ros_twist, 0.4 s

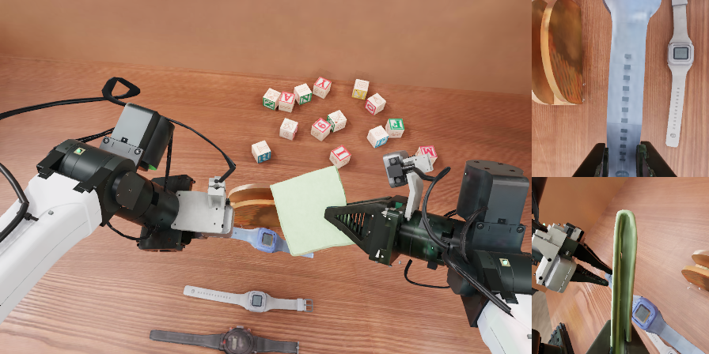R 306 -96 266, 33 89 -32, 57 -46 -68, 5. L 304 95 173, 15 -45 -88, -99 -1 -16, 16. Camera 40 -17 805, 50 3 -87, 10 -99 2

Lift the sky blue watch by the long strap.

right_twist: {linear: {x: 0.001, y: 0.004, z: -0.003}, angular: {x: 0.02, y: 0.02, z: -0.03}}
right_gripper: {position: 0.000}
left_twist: {linear: {x: -0.003, y: 0.001, z: 0.007}, angular: {x: -0.04, y: -0.03, z: -0.01}}
left_gripper: {position: 0.000}
